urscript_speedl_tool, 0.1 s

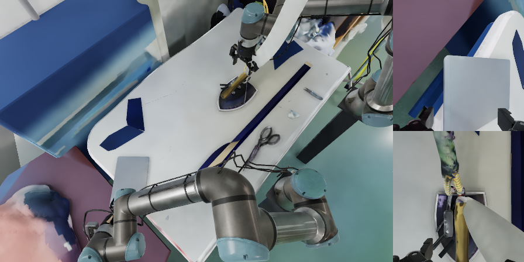R 176 911 755, 0 100 0, 72 0 -69, 88. L -354 1055 159, 3 75 66, 1 -66 75, 88. Camera 1107, -4 90 43, 100 4 0

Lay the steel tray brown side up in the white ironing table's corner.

speedl(in_tool([0.000, 0.000, 0.000, 0.00, 0.00, 0.00]), a=5) # right
rq_move(0) # right
speedl(in_tool([-0.001, 0.000, 0.006, 0.01, 0.01, -0.03]), a=5) # left
rq_move(0) # left
